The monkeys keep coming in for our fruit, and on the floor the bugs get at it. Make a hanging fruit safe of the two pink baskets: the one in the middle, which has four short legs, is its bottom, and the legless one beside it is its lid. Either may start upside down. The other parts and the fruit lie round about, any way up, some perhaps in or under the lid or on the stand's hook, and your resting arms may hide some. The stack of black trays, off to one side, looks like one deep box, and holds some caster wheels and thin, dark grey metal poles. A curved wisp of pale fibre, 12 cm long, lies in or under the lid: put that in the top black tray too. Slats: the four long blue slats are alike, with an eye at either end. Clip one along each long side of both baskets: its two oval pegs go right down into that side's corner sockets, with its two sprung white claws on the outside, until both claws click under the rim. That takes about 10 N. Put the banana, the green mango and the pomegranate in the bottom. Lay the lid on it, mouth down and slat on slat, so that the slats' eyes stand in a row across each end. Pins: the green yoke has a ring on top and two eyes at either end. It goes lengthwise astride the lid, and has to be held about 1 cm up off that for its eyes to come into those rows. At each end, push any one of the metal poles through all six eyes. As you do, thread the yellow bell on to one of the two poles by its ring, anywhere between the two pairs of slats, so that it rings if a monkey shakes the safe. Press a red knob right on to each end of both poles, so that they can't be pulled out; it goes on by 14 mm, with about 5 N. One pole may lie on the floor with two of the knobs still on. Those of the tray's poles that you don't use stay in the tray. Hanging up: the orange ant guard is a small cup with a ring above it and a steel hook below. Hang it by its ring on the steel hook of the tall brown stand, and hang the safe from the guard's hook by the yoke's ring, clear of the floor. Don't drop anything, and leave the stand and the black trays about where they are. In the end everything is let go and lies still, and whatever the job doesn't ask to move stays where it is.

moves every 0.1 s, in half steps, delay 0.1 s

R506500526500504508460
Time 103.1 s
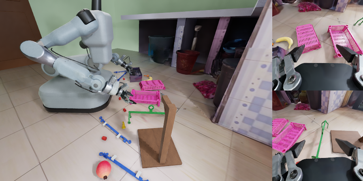C529 R499622429580558519523501403102e362531412 L499626565577561485482498402101e358545592

R510502554498510514460
R525492600500514520460
R529492622500516526460
R537482636502514524472
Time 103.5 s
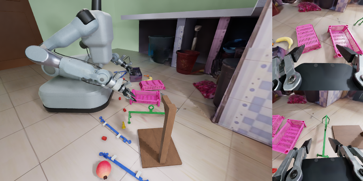C529 R500625440571569510513501401054e365539415 L499626565577561485482498402101e358545592

R537482636502514522485
R537490632502516522500e640588465
R533500628500512522500e686578442
R525536616496510524500e664582499
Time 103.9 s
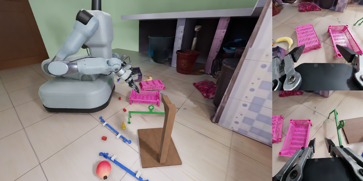C529 R506624462560580503500503400033e379557420 L499626565577561485482498402101e358545592

R525566606496510522500e628586559
R525584588498510518500
R521592564498510518500
R516574536500506512500e562522525
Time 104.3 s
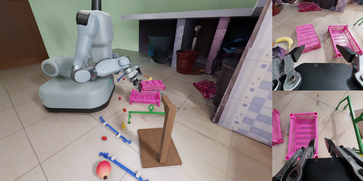C529 R511637484546589496490501400033e406573427 L499626565577561485482498402101e358545592

R516556512498502506500e558502482
R514534492
R508522500
R504512498e522494480
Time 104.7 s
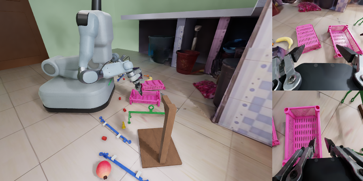C529 R514646487542590495488500401033e415575430 L499626565577561485482498402101e358545592

R502504498e520494480
hold
hold
hold
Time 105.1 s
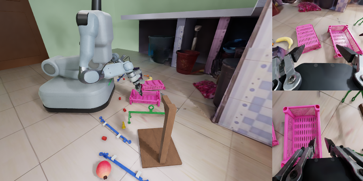C529 R514648487542591495489500401033e418575427 L499626565577561485482498402101e358545592

hold
R512522498
R522544498
R524552494e542494484
R520550494e548492480
R518538492
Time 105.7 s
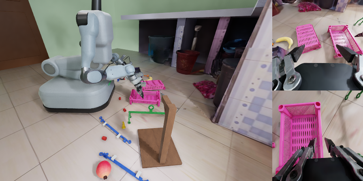C529 R518655487542590495488500401033e422575427 L499626565577561485482498402101e358545592

R512532498
R510528500
R512526498e528494490
R508520498e530492486
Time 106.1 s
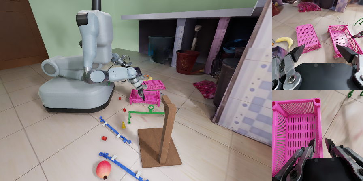C529 R520662486542591495488500401033e427574426 L499626565577561485482498402101e358545592

R508512496
R502508500500500500468
R500504500500500500468
R500500502502500500479
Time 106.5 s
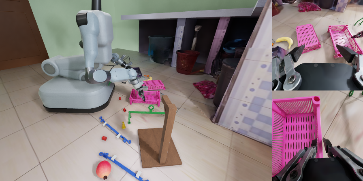C529 R522664485542590495488500401018e430573424 L499626565577561485482498402101e358545592

R500500502500500500487
R500500502500500500487
R500500502500500500486
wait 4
R502486496500496500490
R504470492500492500490
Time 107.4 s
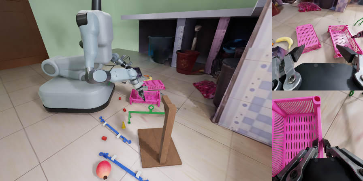C529 R521664486542591495489500401015e431573423 L499626565577561485482498402101e358545592

R514472478500480500490
R524482468502470498490e535452428
R526494456500470498490e543442420
R524496460500468498490
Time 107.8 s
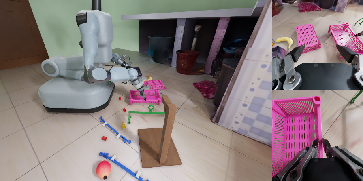C529 R524660480542591502504500400015e434567414 L499626565577561485482498402101e358545592

R514508476500478500490
R506520482498492500490
R500520498e526486492
R500514500e530484490
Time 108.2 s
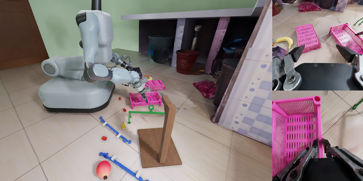C529 R526662476542590507517500401014e438561407 L499626565577561485482498402101e358545592

R504504496498498500514
R500502496498498500514
R498502496500500500512
hold
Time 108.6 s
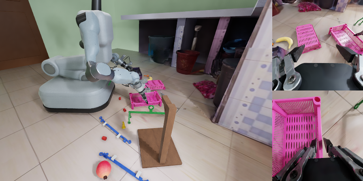C529 R527664476542590507517500401025e442559406 L499626565577561485482498402101e358545592

hold
hold
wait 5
R486468498 L500494514504506494460
R472438496 L500486526508510486460
